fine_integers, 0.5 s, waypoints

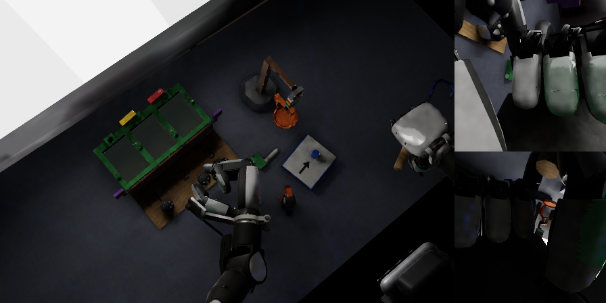R 240 -288 90, 5 25 -97, -96 28 3, 19, tips 30 95 69, 32 49 73, 19 75 5, 35 73 -7, 50 72 -24. L 467 86 67, 58 24 -78, 39 -92 2, 28, tips 39 -105 66, 38 -51 69, 19 -76 8, 34 -74 -5, 46 -74 -24. Camera 274 178 1218, 17 -14 -97, -62 -78 0
24033,-28803,8972,-17581,23624,2542,1942,2961,9529,6868,3178,4942,7330,1931,7542,500,3528,7298,-721,4973,7215,-2410,46657,8609,6696,-27936,-5823,-9924,2800,3853,-10468,6592,3786,-5104,6869,1918,-7595,811,3403,-7351,-540,4576,-7368,-2413

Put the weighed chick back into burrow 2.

24030,-28785,8966,-17600,23599,2552,0,3014,9572,6848,3178,4950,7328,1931,7542,500,3528,7298,-721,4975,7216,-2408,47358,10843,4337,-27633,-6042,-9947,0,3851,-10531,6598,3790,-5061,6879,1918,-7595,811,3403,-7352,-540,4576,-7368,-2413
